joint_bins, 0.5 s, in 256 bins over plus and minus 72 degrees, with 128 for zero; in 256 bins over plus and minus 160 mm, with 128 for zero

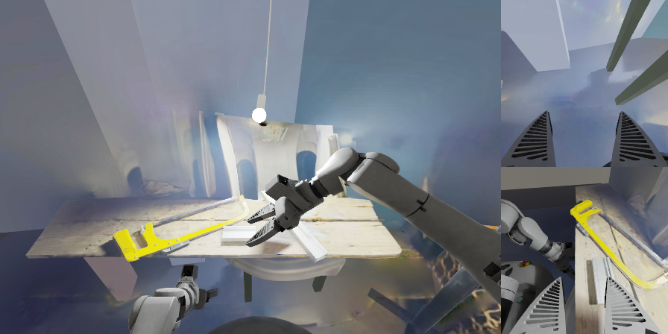R joints -20 -46 -36 -119 13 -49 65, 446 18 86, 4 69 -72, 100 -6 0, 74. L joints 68 0 1 -103 0 55 -1, 431 216 -249, 51 -3 -86, -2 -100 2, 119. Base. Camera 38 23 591, 83 -1 -55, -1 -100 0

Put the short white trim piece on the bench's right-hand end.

128 128 128 128 128 128 128 158 128 128 128 128 128 128 128 253 148 127 130
